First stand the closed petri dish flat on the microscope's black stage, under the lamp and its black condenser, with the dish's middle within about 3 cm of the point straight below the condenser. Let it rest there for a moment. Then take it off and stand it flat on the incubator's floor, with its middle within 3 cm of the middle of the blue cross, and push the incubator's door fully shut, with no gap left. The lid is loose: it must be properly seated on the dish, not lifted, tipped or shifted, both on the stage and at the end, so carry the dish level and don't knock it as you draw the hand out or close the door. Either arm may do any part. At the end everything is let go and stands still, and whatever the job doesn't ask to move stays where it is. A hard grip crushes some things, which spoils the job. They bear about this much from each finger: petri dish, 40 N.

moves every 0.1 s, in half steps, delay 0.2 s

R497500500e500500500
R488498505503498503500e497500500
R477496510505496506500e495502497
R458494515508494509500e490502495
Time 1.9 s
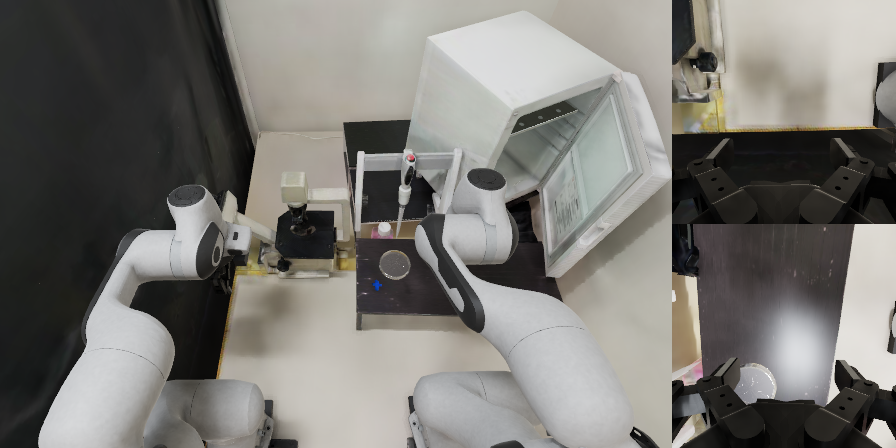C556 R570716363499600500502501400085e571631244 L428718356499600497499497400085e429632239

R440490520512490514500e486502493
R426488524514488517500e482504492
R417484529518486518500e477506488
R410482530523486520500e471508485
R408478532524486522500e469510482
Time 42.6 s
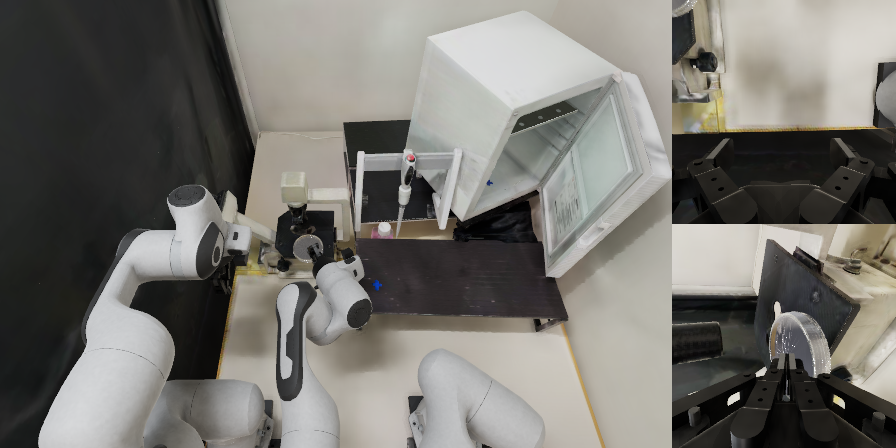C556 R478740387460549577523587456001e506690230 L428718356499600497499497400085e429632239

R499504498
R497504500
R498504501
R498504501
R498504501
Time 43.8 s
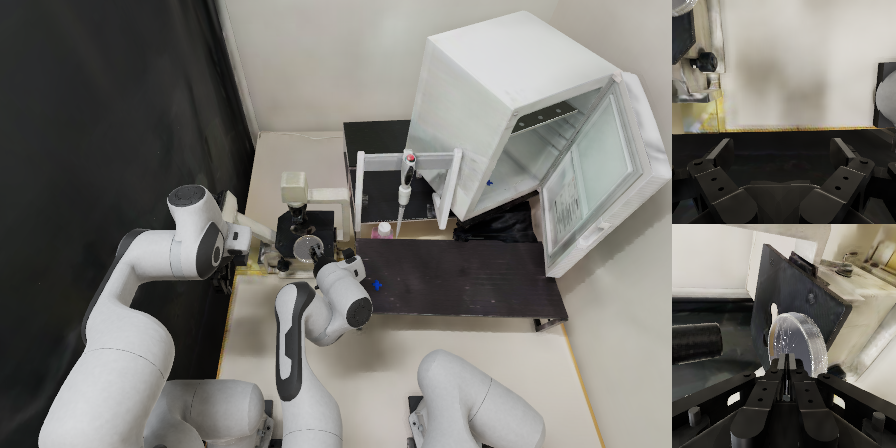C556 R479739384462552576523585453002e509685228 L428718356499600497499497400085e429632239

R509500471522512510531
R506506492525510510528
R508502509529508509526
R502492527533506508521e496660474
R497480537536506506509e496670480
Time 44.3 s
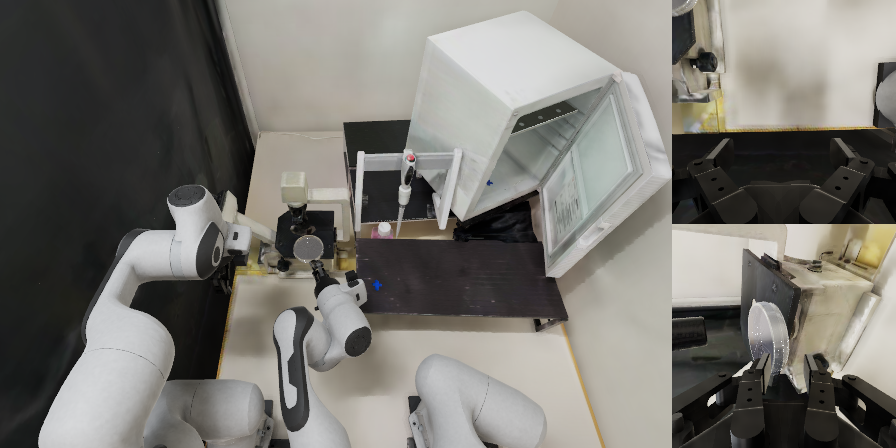C556 R481744373465550579517587453038e516686220 L428718356499600497499497400085e429632239

R490472540536504506507
R482468537532504507500
R475468538531502508500
R472468538529502509500e497626505
R470470539526502509500
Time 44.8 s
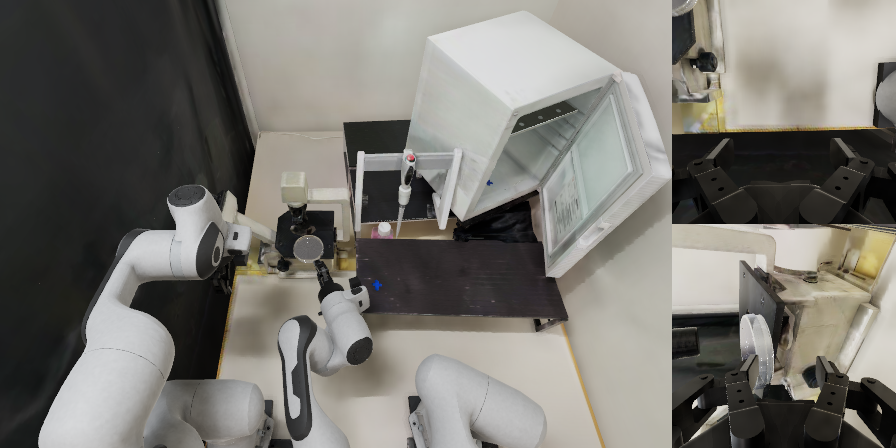C556 R484748375467544584515590459053e515699218 L428718356499600497499497400085e429632239

R473472542526502509500
R476472539525502508500e493606514
R479474537524504506500
R482472534521504506500
R483472533519504507500
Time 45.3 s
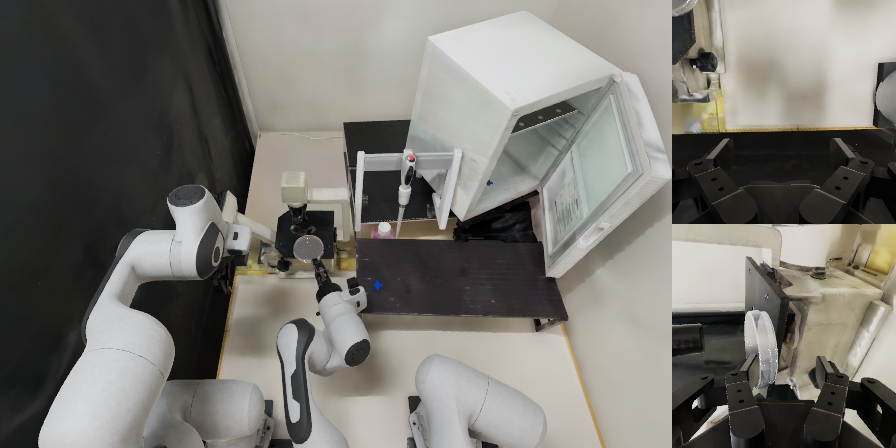C556 R482748376466540585514592463053e515706218 L428718356499600497499497400085e429632239

R485472531519504507500
R485472531518504506500
R488472529518502503500
R494474526517502501500e498564510
R501478523514502498500
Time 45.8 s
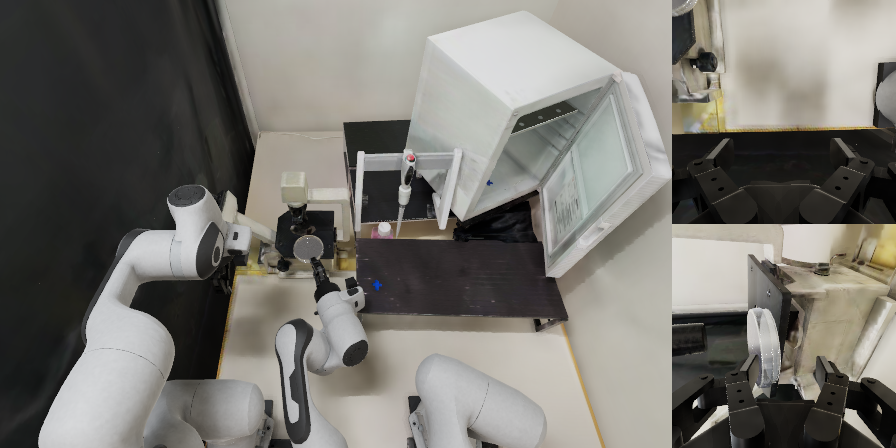C556 R480748378466537586511593464053e515709218 L428718356499600497499497400085e429632239

R506480516513500497500
R506486510509500495500
R505490503505500496500
R503494497
R500498494
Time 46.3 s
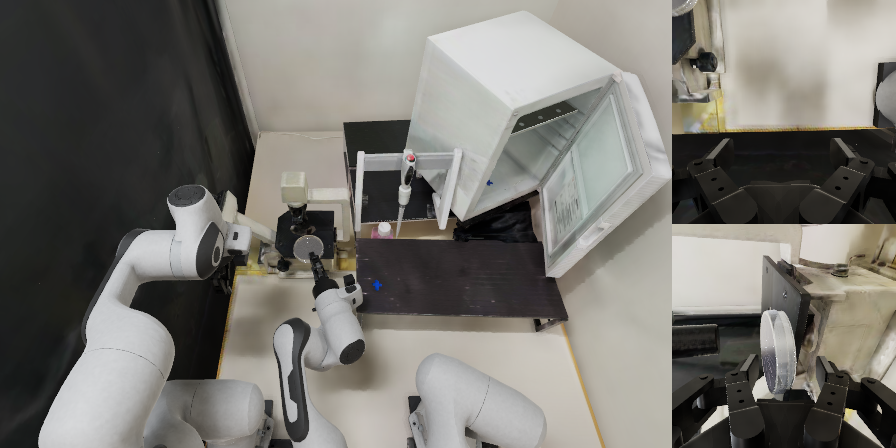C556 R479745381467531589510595471053e514716220 L428718356499600497499497400085e429632239

R499502493
R499502493
R499502493
R499502493
R499502493
R500502494
R502502496
R505502496
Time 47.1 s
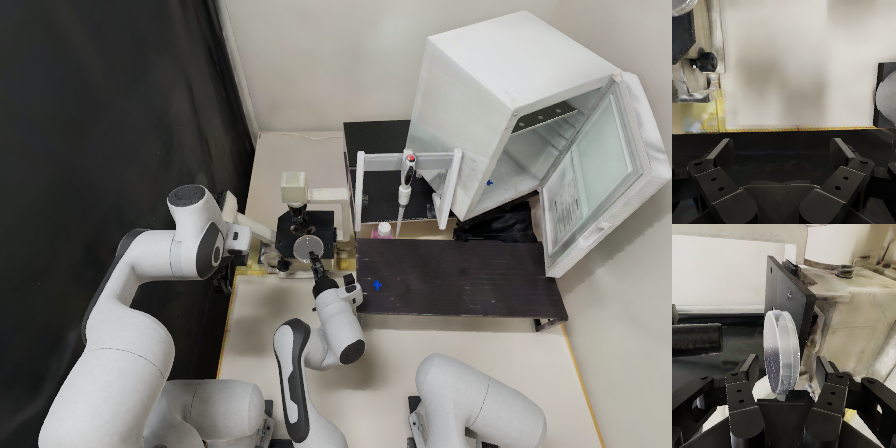C556 R479744381467530589511595472053e514718220 L428718356499600497499497400085e429632239

R505502496
R505502496497500500460
R503502497497500500460
R504500499499500498462
R506498500500500500478
R506500500500500500492
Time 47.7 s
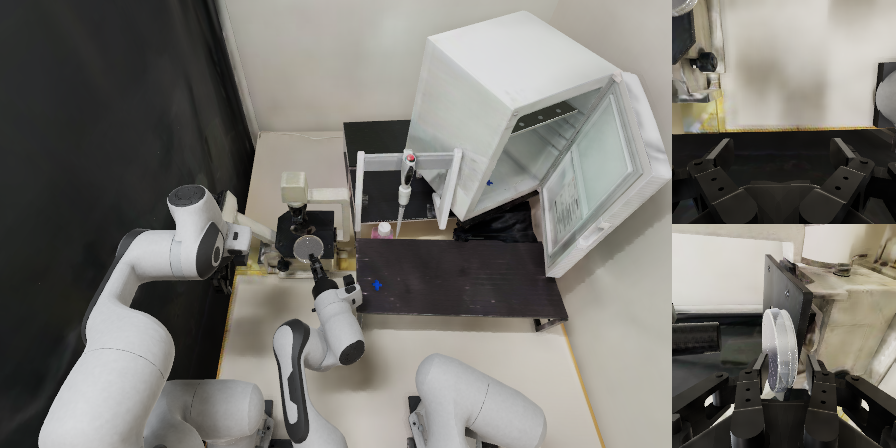C556 R479745381467531589511595471028e514717220 L428718356499600497499497400085e429632239

R504502502500500500493
R503502500500498500493
hold
hold
hold
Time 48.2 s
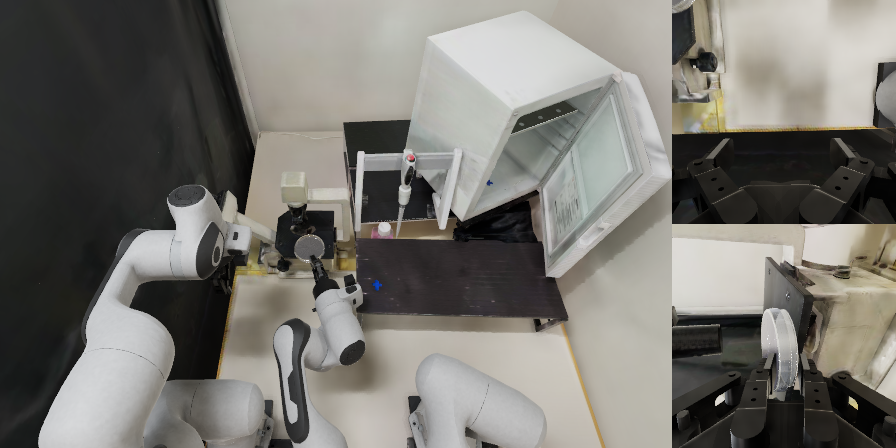C556 R480744381467531589510595471020e514716220 L428718356499600497499497400085e429632239

hold
hold
hold
hold
hold
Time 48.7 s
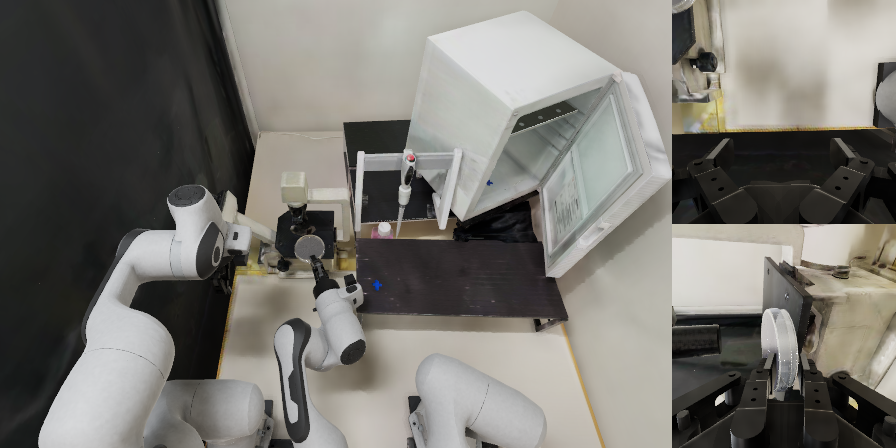C556 R480745381467531589511595470020e514716219 L428718356499600497499497400085e429632239

R500480500
R502462499
R509442498504502502490
R515428495
R536430490502508499490
R556438486499514498490
R578450483497520500490
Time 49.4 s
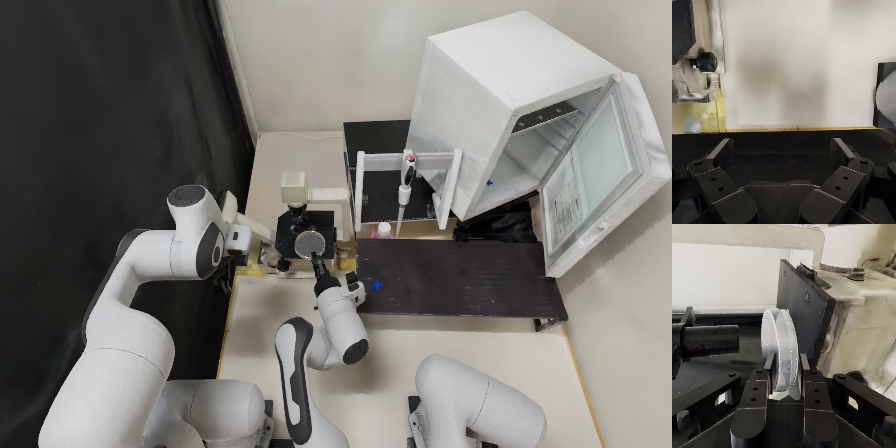C556 R481738380466528590510596473020e516715218 L428718356499600497499497400085e429632239

R591460480496526501490
R572474483494522500490
R571474484494522500490
R575470486496524501490e510424494
R565470489496522501490
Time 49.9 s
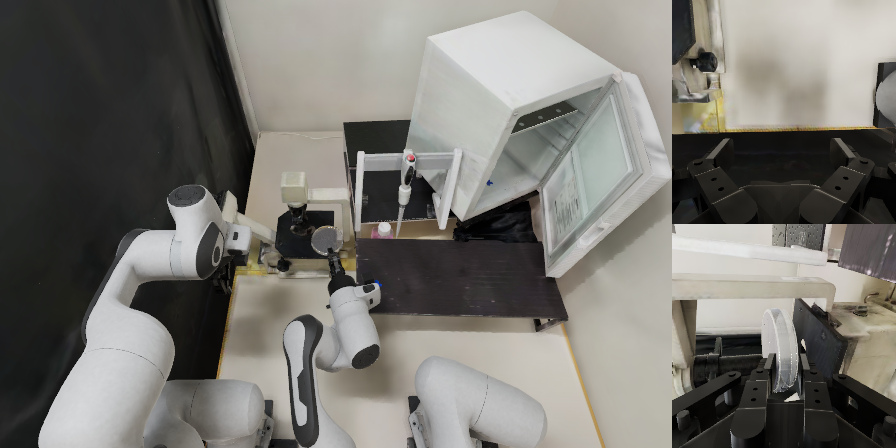C556 R494730378476528593508596473020e518706215 L428718356499600497499497400085e429632239

R570466490497526503490
R574462491497530503490
R569464494497528503490
R573462495495530504490
R580460497497532505490
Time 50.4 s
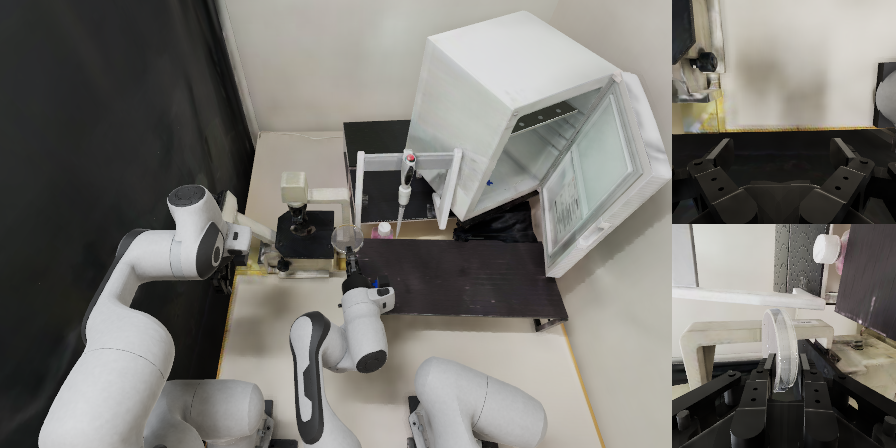C556 R508725377489528595505596473020e519696215 L428718356499600497499497400085e429632239

R577460500497532505490
R580460505497534505490
R585458506497536503490
R580458510497536503490
R583460510498536504490
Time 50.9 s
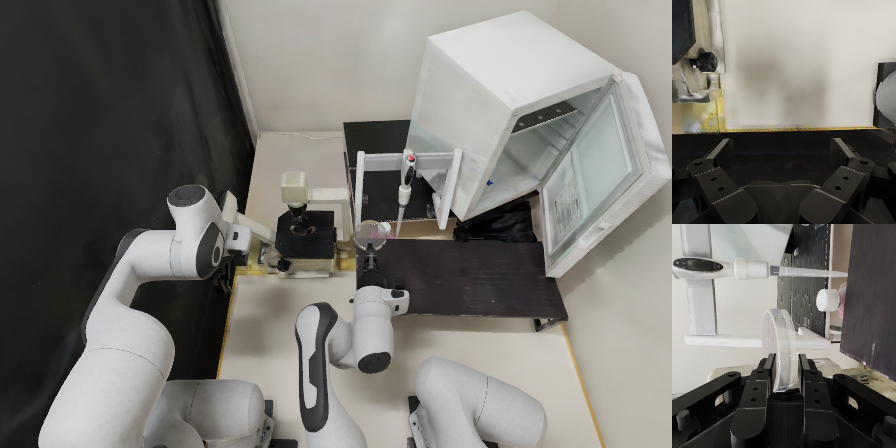C556 R522719376505528596500596472020e520684218 L428718356499600497499497400085e429632239

R587460512498536504490
R583462510498532501490
R587462509498532501490
R590462509500532500490
R586462511500530500490
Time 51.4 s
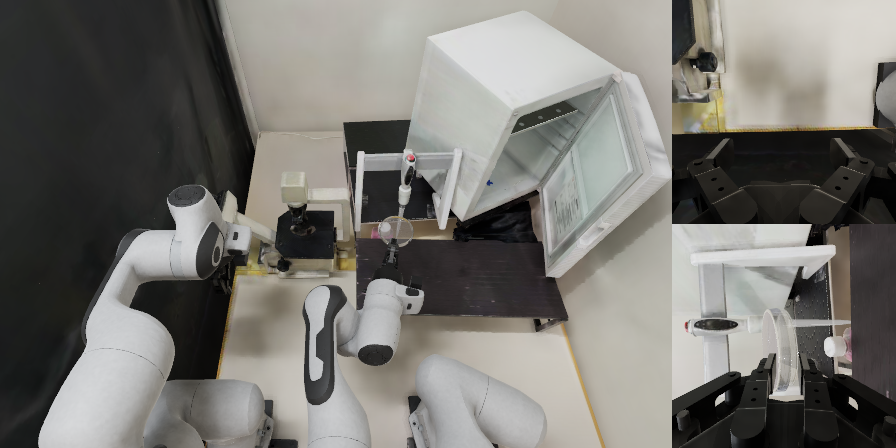C556 R538714376523529593493596472020e518672224 L428718356499600497499497400085e429632239

R590464509500528500490
R593464510502528499490
R589466508500526497490
R593466510500526497490
R596468510502524499490
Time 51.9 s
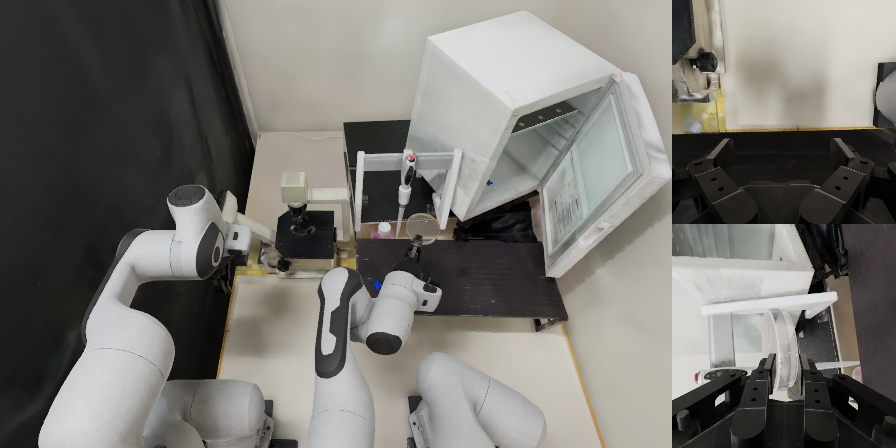C556 R554710376537530588488595472020e516666231 L428718356499600497499497400085e429632239

R589470511502522499490e473492545
R591472511502520499490
R592474515502516499490
R584474515504514499490
R590472515506512498490
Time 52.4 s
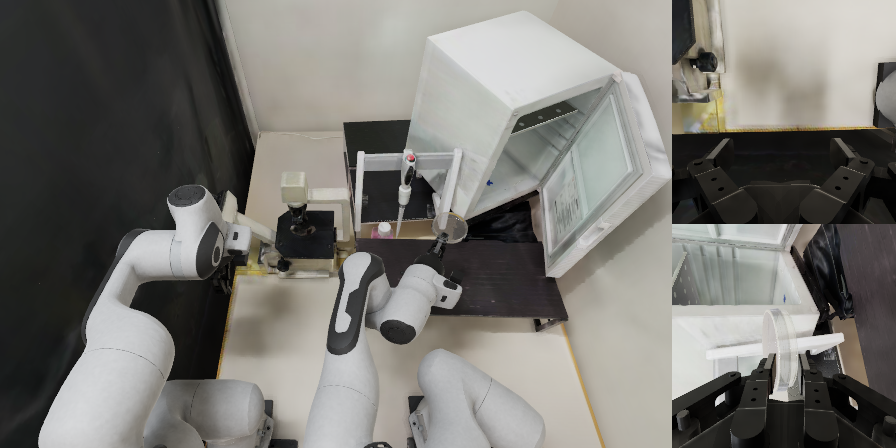C556 R571709376548531582485595473020e512665237 L428718356499600497499497400085e429632239

R594466517507510496490
R585460516510506494490
R589454518512504492490
R592452518512500490490e434586549
R582450516512500490490
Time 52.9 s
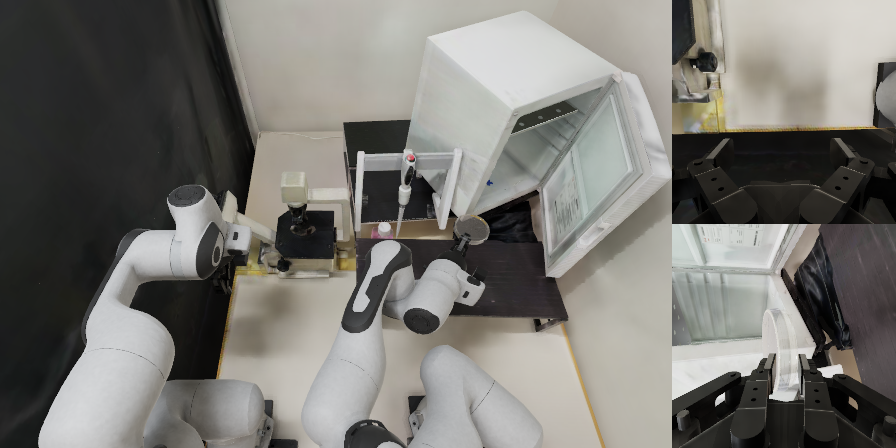C556 R586712378551536578480593470020e506666245 L428718356499600497499497400085e429632239

R586452521514498488490
R589456526513494491490
R575458525513496491490e449568578
R580458534512492490490e453562601
R577462547512488490490
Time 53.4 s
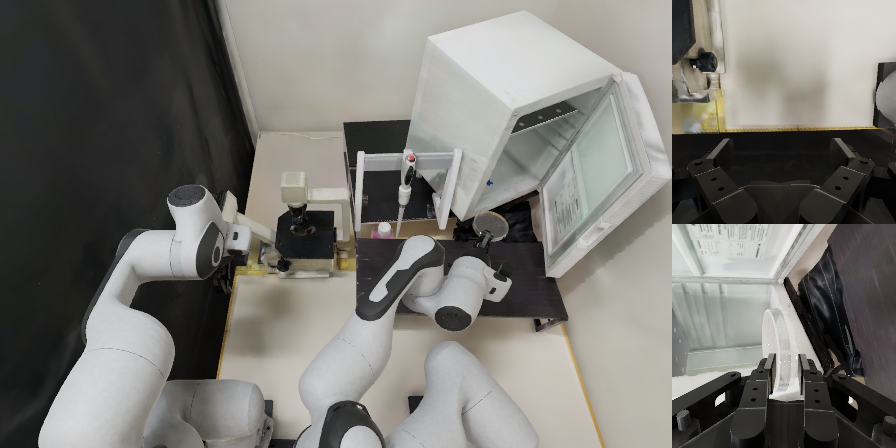C556 R600713381548536580481593470020e498674256 L428718356499600497499497400085e429632239

R559464541511490491490
R560468548511488491490
R555470561509482492490
R551474578509476492490e502506643
R556476586509476492490
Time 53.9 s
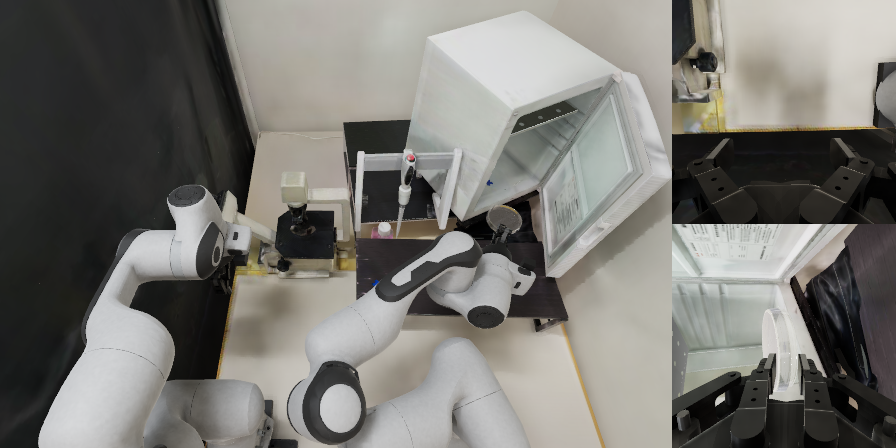C556 R611715387540534585484594470020e493679274 L428718356499600497499497400085e429632239

R549472569509486492490
R546480566506488495490
R536490564503488497490
R529498565503486497490e542454585
R529498555502490499490e543448571
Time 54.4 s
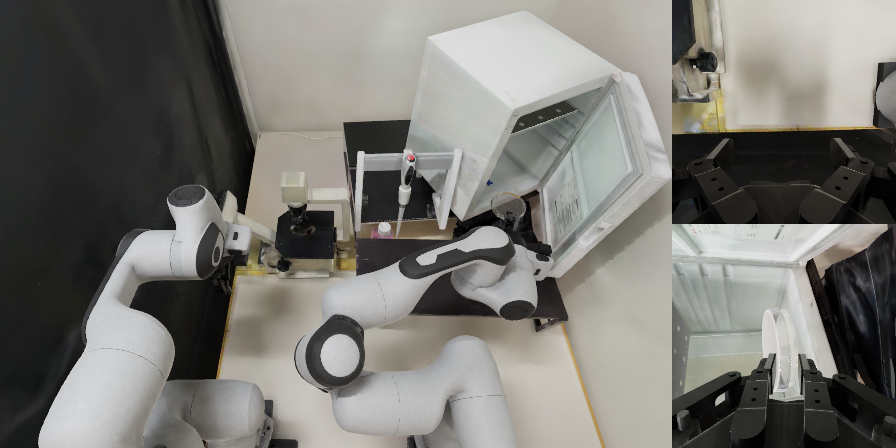C556 R618714397527530591491595471020e495679295 L428718356499600497499497400085e429632239

R530498550503492500490
R529496546503494500490
R528496542503494500490
R528496539e544452544
R527496537501496502490e542452540
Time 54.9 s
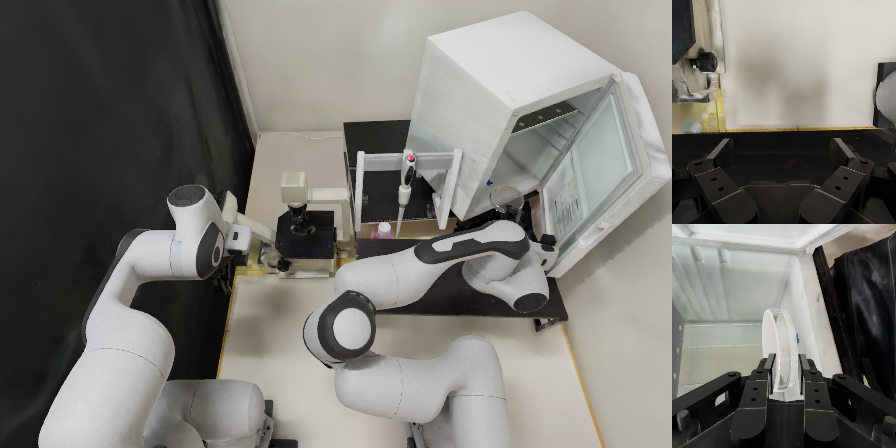C556 R620715403519530594495595471020e499674305 L428718356499600497499497400085e429632239

R526496536
R526496536501496502490
R526494530
R524494524e532468528
R521492521e527474522
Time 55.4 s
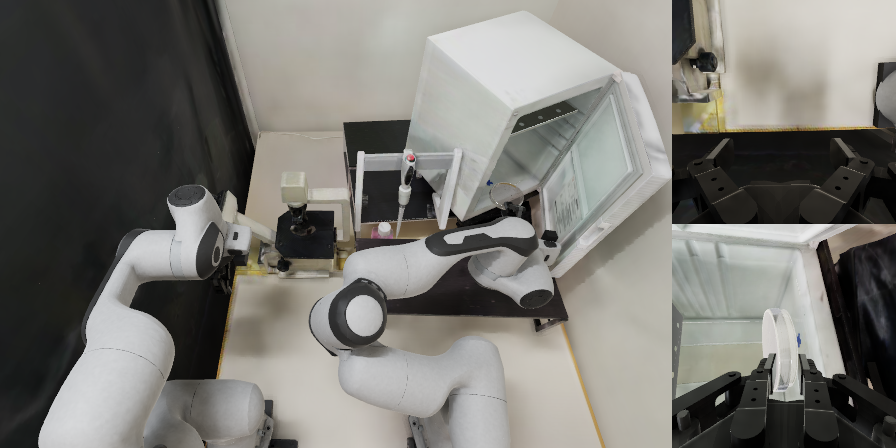C556 R622716407515529594495596471020e503670309 L428718356499600497499497400085e429632239

R518492518
R517492517
R517492517
R517494514
R516496510
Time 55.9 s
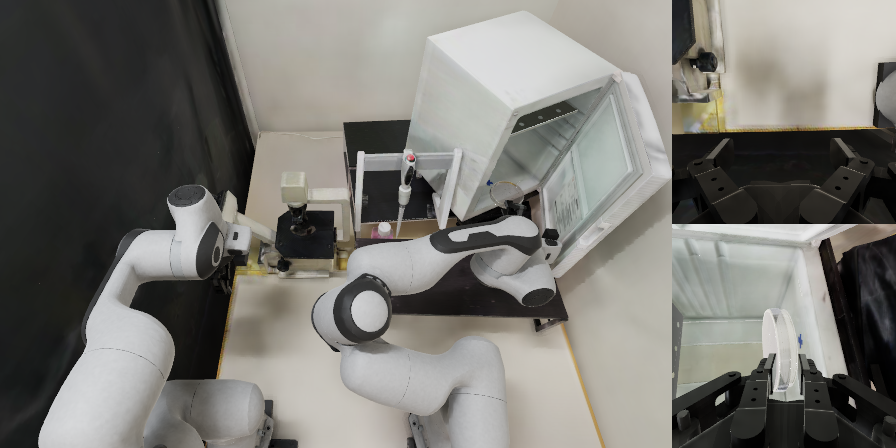C556 R622716408515528595496596472020e505668311 L428718356499600497499497400085e429632239

R511500504
R504500502
R499502498
R495500497
R495500497
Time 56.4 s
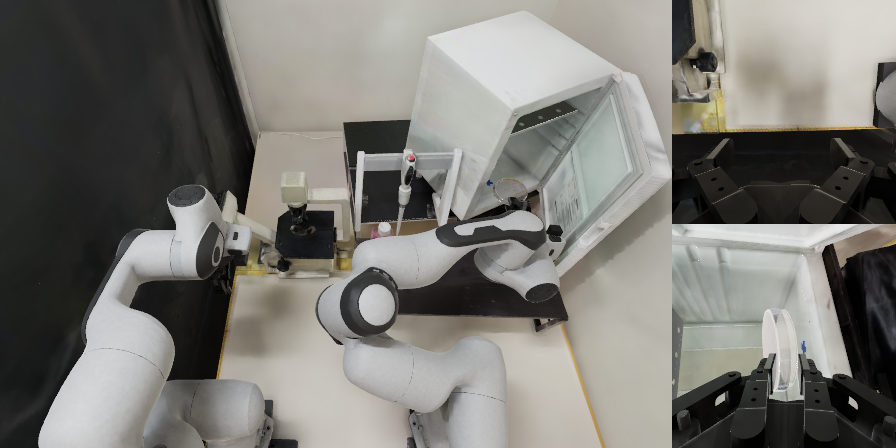C556 R625715410515529594495596471020e507666313 L428718356499600497499497400085e429632239

R495500497
R495500497
R495500497
R495500497
R496500495
R499500496
R500500494
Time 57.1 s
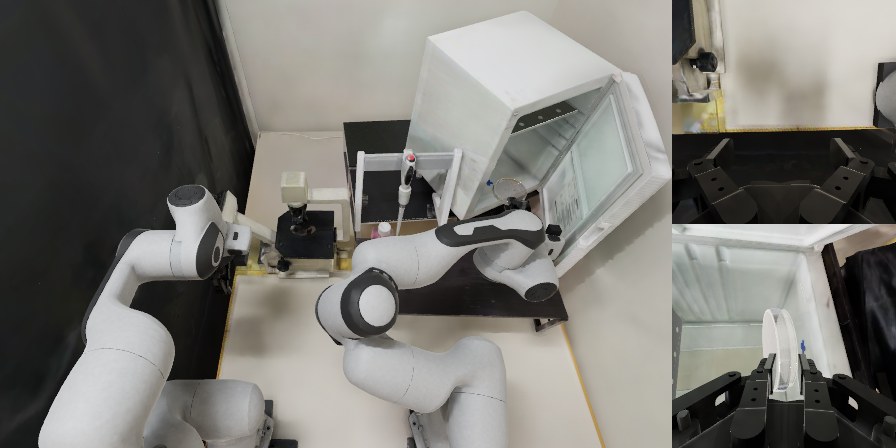C556 R624715410515529594495596471020e507666313 L428718356499600497499497400085e429632239

R500498494
R502498496
R502498496
hold
R496504517497498500490
R493508538
R491512558493496501490
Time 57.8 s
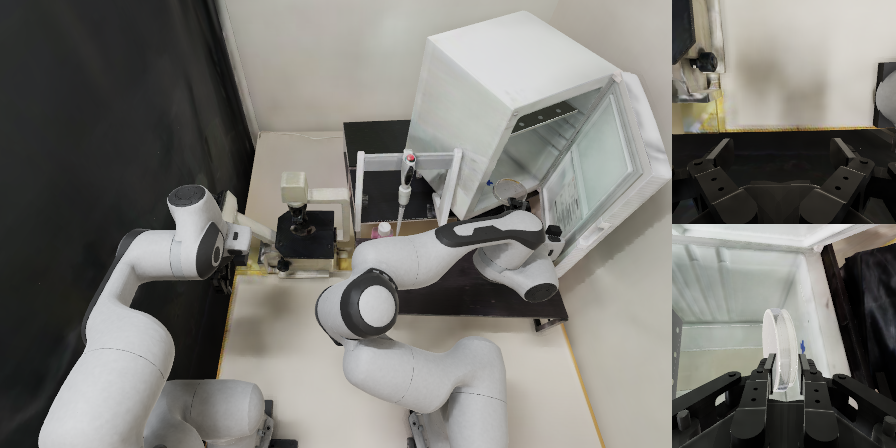C556 R625715410516529594495596471020e507666313 L428718356499600497499497400085e429632239

R492518576491496502490
R498520586490498504490e528496542
R503522590490500504490e535496549
R507522591490500504490
R506522590491500505490
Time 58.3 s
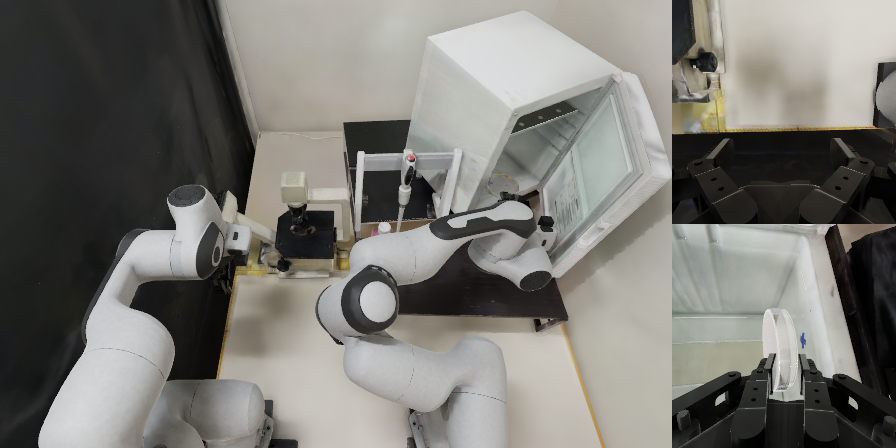C556 R621717417513532594497595468020e508667315 L428718356499600497499497400085e429632239

R506524587492500507490
R507524579492502507490
R508520562494502508490
R508522549495502507490
R509526538498502507490
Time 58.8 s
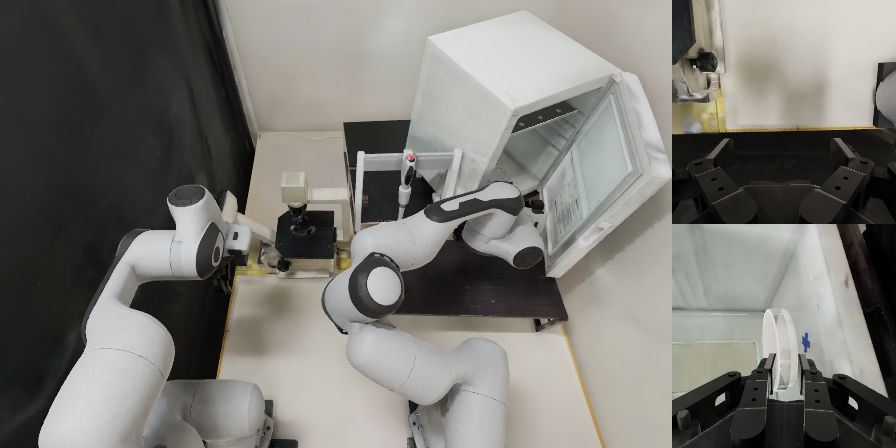C556 R620720430512537592498593463020e511669321 L428718356499600497499497400085e429632239

R509524529498502507490
R510526523498502507490e525488520
R508524522500502506490e524486519
R507520520500502506490
R507520520502502506490
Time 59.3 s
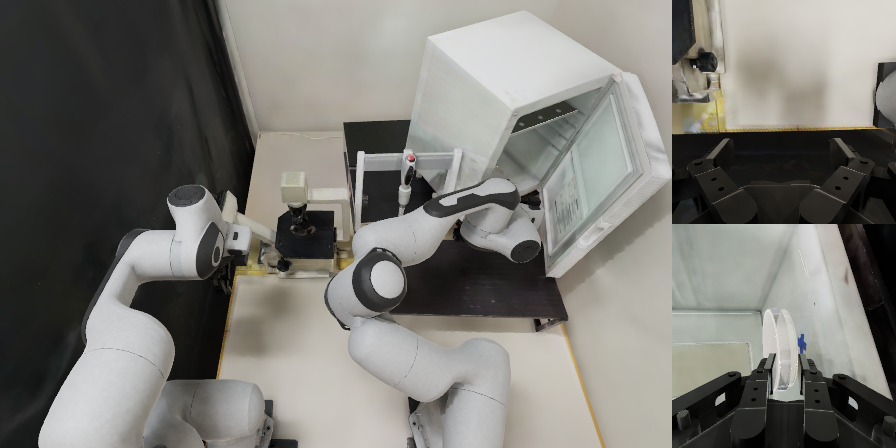C556 R620723433512539591498592461020e512669323 L428718356499600497499497400085e429632239

R507520520502502506490
R510520521504502505490
R510520521504502505490
R510514521505502503490
R510508523507502505490
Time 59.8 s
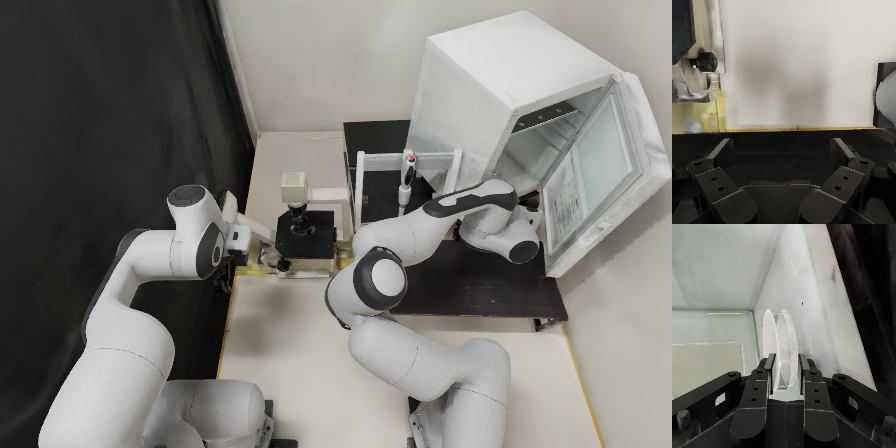C556 R620727433512541590497591459020e512670324 L428718356499600497499497400085e429632239

R510506523505502503490e526480515
R508506522505502503490
R508506522505502503490
R508506522505502503490
R507506520505500503490
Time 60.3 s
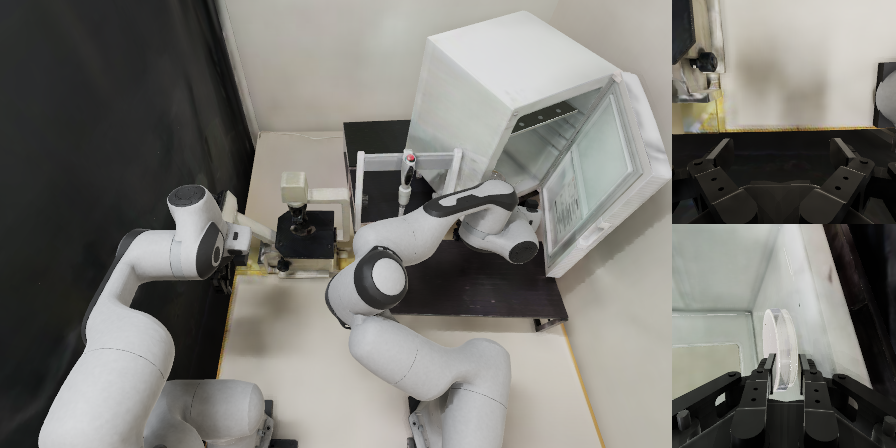C556 R620727433512541590497591459020e513670324 L428718356499600497499497400085e429632239

R500500500500500500490
hold
hold
hold
R499504498
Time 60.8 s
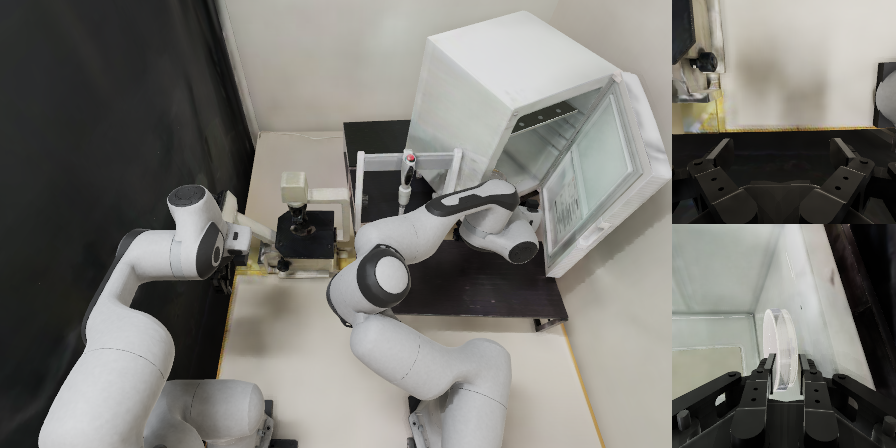C556 R621727433512540591496592460020e514669325 L428718356499600497499497400085e429632239

R499506498
R499506498
R499506498
R499506498
R499506498
R499506498
R499506498
R499506498
R499506498
R499506498
R499506498
R499506498
R499506498
R499506498
R500500500500500500514
R500494500
R498494501500500500505
R499502498
R499506496496500501493
R502500496
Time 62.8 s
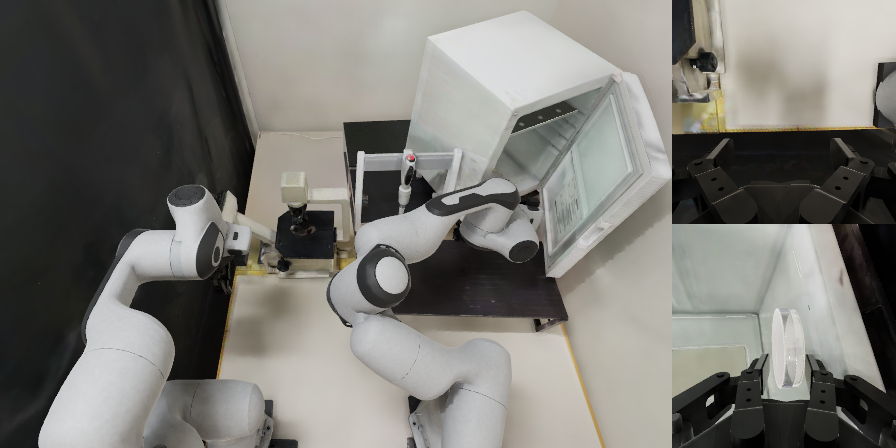C556 R621726434512539591496592461029e514669325 L428718356499600497499497400085e429632239

R503498495
R503500495
R503500495
R503500495
R503500495
R503500495
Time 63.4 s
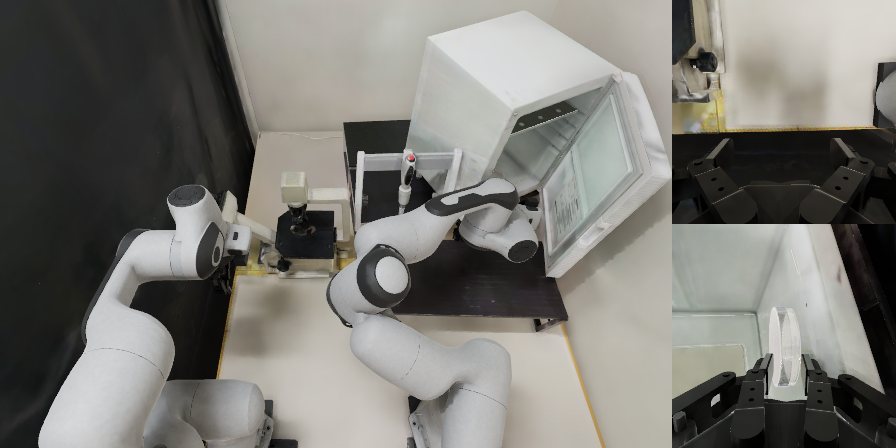C556 R621726434512540591497592460027e514669325 L428718356499600497499497400085e429632239

R502500496
R502498496
R501498489
R498496483
R496494474
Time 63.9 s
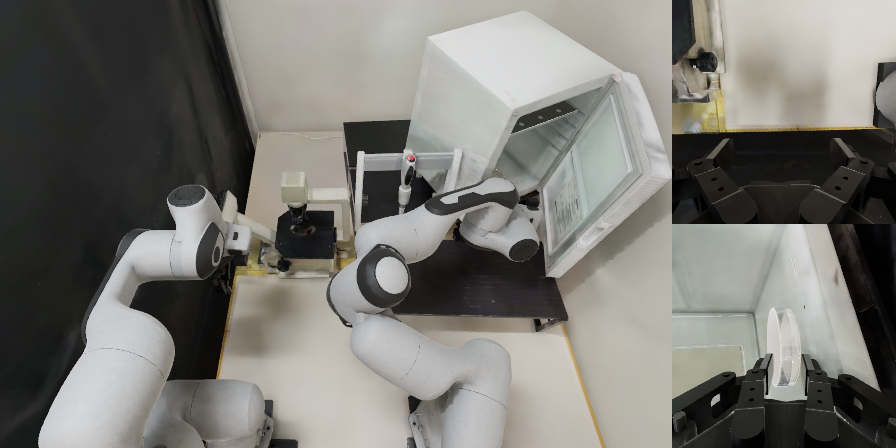C556 R621726434512541590496591459027e514669325 L428718356499600497499497400085e429632239

R491490468
R487482461
R481472456e486470456
R483460446501498502500e487462445
R485452436500500506500
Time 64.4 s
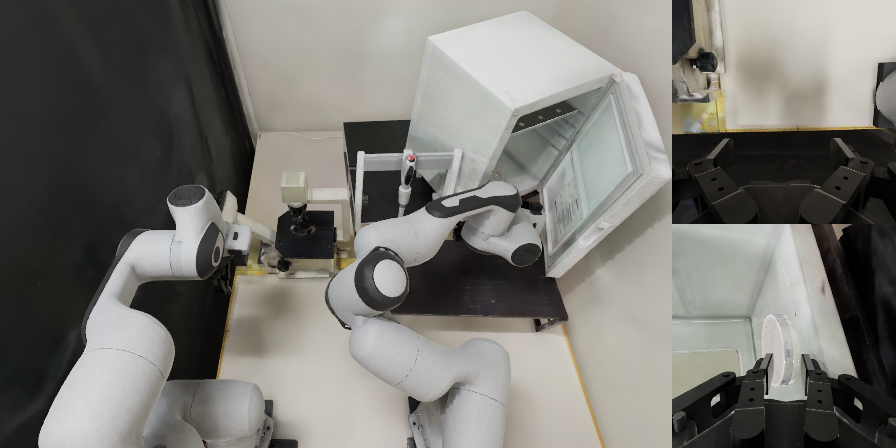C556 R622726429514543589496590458027e512668323 L428718356499600497499497400085e429632239

R489450435498502507500
R493454440497504508500
R492462451497504508500
R491470465498502507500
R491474474
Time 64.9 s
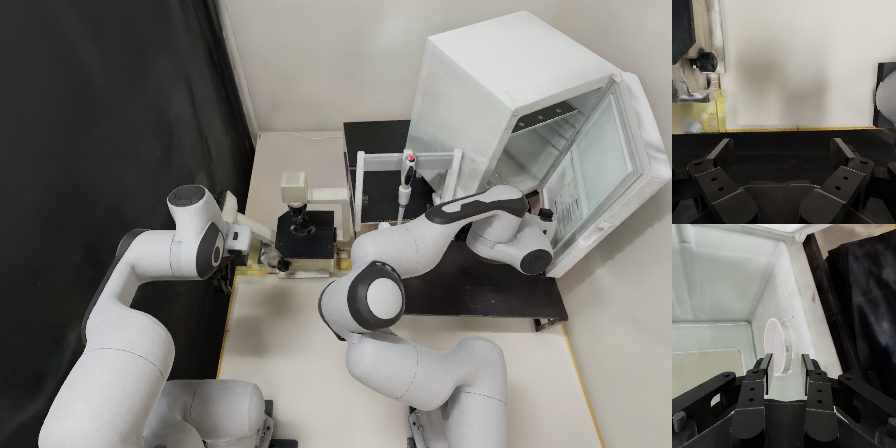C556 R623719416517548586494588453027e509664314 L428718356499600497499497400085e429632239

R491478481501500504500
R491480484
R490480488501500504500
R490478488
R488478489501500504500
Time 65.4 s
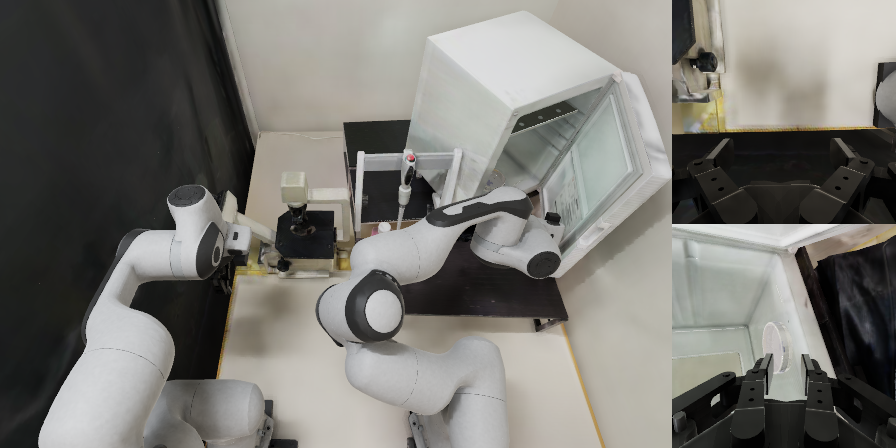C556 R624717411517550585492587451027e508662310 L428718356499600497499497400085e429632239

R491478489
R489480494
R489484499
R487486503
R487488506
